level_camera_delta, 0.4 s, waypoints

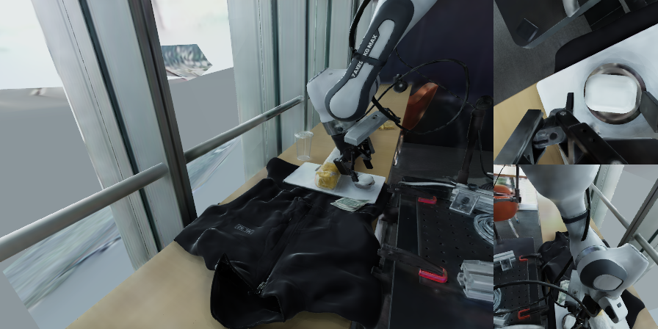R 345 379 685, 44 89 -10, -80 34 -49, 68. Camera 404, -3 42 91, 100 8 0

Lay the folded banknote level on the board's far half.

R487456484506531504499
